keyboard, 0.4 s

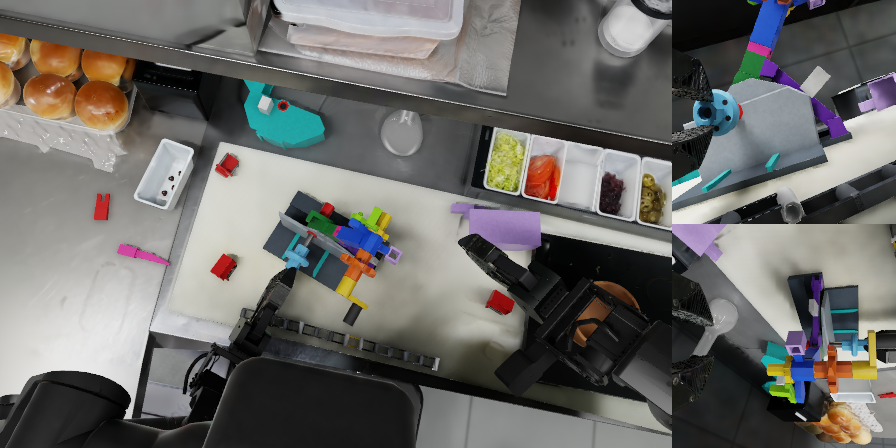R 205 829 169, -51 61 60, -54 -77 32, 29. L -88 1015 160, 49 0 87, -30 94 17, 23. Camera 1110, 0 97 24, 100 0 0

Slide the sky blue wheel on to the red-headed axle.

L> d7 w11 x14
